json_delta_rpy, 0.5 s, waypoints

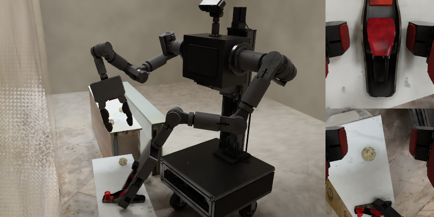R 523 -286 682, -16 25 -95, -84 47 27, 106. L 707 109 512, 41 -28 -87, -61 -79 -3, 93. Base. Camera 1198 1131 1357, -53 -77 -34, -82 57 0

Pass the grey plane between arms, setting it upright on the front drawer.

{"right": {"position": {"x": 0.0, "y": 0.1, "z": 0.0}, "rotation": {"roll": 0.0, "pitch": 0.1, "yaw": 0.0}}, "left": {"position": {"x": 1.7, "y": 1.0, "z": 1.0}, "rotation": {"roll": -0.1, "pitch": 0.0, "yaw": 0.2}, "grip": 1.00}, "base": {"forward": -0.1, "left": -0.1, "turn_left": 0.0}}
